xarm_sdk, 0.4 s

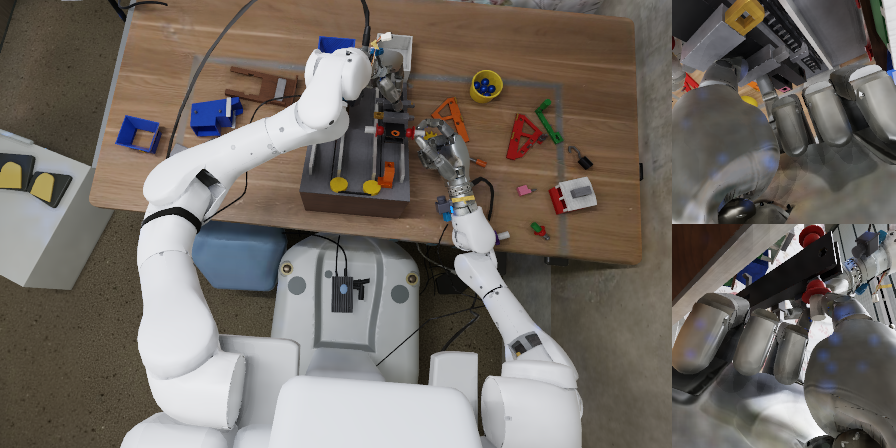R 482 -104 221, 13 90 41, -97 4 22, 12, tips -56 -150 233, -55 -171 234, -29 -143 139, -8 -144 134, 11 -149 126. L 552 -54 211, -32 -23 -92, 93 7 -35, 13, tips -60 156 217, -60 177 219, -33 153 124, -12 156 120, 8 161 112. Camera 107 43 1037, 20 2 -98, 8 -100 0
right.set_servo_cartesian([482.2, -103.7, 221.1, 28.4, 62.2, 113.2])
right.set_gripper_position(106)
right.move_thumb(-56.1, -150.3, 232.7)
right.move_index(-55.0, -170.5, 233.8)
right.move_middle(-29.1, -142.9, 139.1)
right.move_ring(-8.3, -143.5, 134.2)
right.move_little(11.3, -148.9, 126.0)
left.set_servo_cartesian([551.6, -53.8, 211.4, -159.3, 11.0, 98.5])
left.set_gripper_position(112)
left.move_thumb(-59.6, 155.6, 217.5)
left.move_index(-59.8, 177.4, 219.2)
left.move_middle(-32.9, 153.4, 123.6)
left.move_ring(-11.8, 156.0, 119.8)
left.move_little(8.2, 161.3, 112.3)

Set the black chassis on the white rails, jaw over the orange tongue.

right.set_servo_cartesian([486.0, -105.5, 218.9, 29.4, 62.0, 113.6])
right.set_gripper_position(0)
right.move_thumb(-56.2, -150.0, 232.9)
right.move_index(-54.9, -170.3, 233.7)
left.set_servo_cartesian([552.5, -53.8, 211.8, -159.5, 11.0, 98.5])
left.set_gripper_position(0)
left.move_thumb(-59.5, 155.6, 217.5)
left.move_index(-59.7, 177.2, 219.1)
left.move_ring(-11.7, 156.0, 119.8)
